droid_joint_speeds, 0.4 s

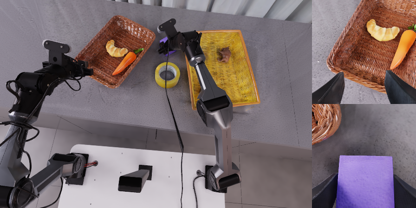R joints 22 140 -134 7 54 -20, 563 -48 48, 50 30 -82, 61 -79 8, 61. L joints -1 71 -65 -4 46 3, 343 270 191, 70 -5 -71, -8 -100 -1, 49. Camera 20 -30 771, 32 2 -95, 9 -100 1

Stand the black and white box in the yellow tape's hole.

[0.00, 0.00, 0.02, 0.00, -0.02, 0.00, 0.26, 0.00, 0.00, 0.00, 0.00, 0.00, 0.00, 0.51]
